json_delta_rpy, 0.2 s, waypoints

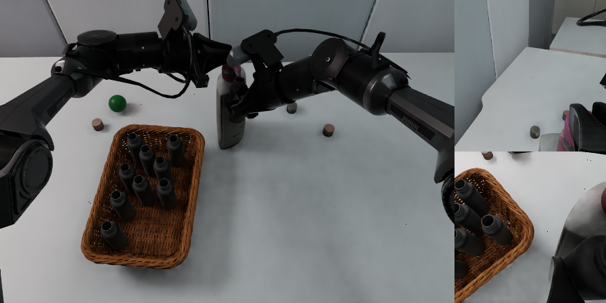R 450 -13 181, 36 59 -72, 71 -68 -20, 30. L 503 8 249, 33 -90 -27, -94 -35 3, 9. Camera 3 2 696, 55 1 -84, 0 -100 -1

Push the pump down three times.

{"right": {"position": {"x": 0.0, "y": -0.2, "z": -0.1}, "rotation": {"roll": -0.1, "pitch": 0.0, "yaw": 0.0}, "grip": 0.18}, "left": {"position": {"x": -2.3, "y": -0.6, "z": 5.9}, "rotation": {"roll": 1.3, "pitch": -0.1, "yaw": -0.1}}}
